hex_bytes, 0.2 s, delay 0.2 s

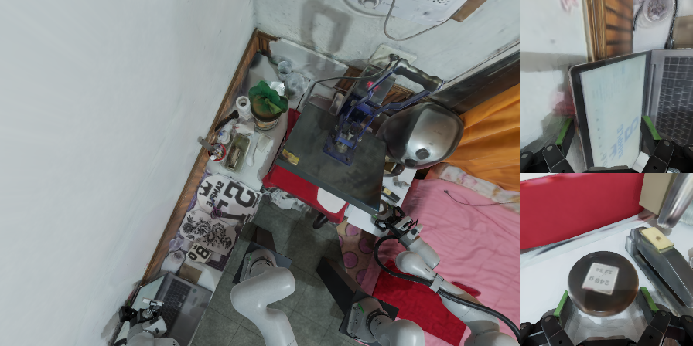R 624 1326 -136, -53 47 71, 80 1 59, 91. L -514 1095 -521, -44 87 21, 78 49 -38, 91. Camera 1319, 0 100 4, 100 0 0

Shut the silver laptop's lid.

7FF7F27938008008000007FF94975B7937FF7FC002
